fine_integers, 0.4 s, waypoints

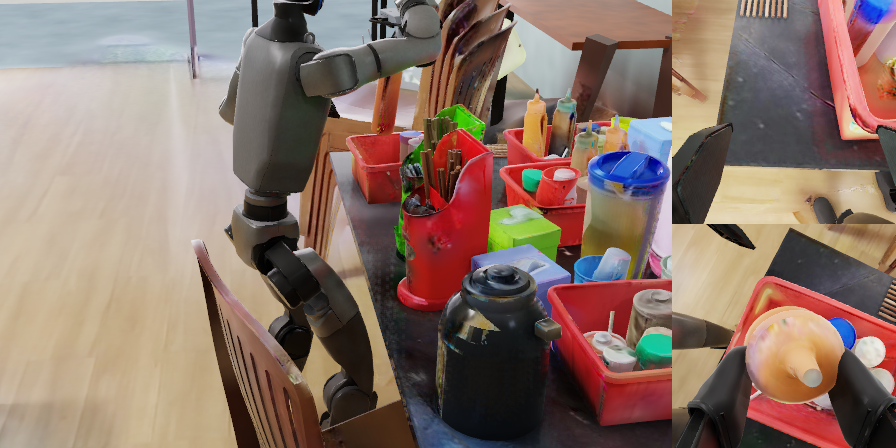R 272 96 285, -8 58 -81, 99 11 -2, 37. L 224 279 144, 73 -30 -61, -35 -94 5, 82. Camera -654 -1426 756, 42 80 -43, 89 -46 0
27188,9575,28495,-17478,-19303,-5437,3699,22402,27874,14414,26188,-4378,12721,8180

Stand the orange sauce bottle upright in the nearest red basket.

27767,11403,27495,-17532,-20002,-5294,0,22404,27876,14422,26188,-4380,12722,8180
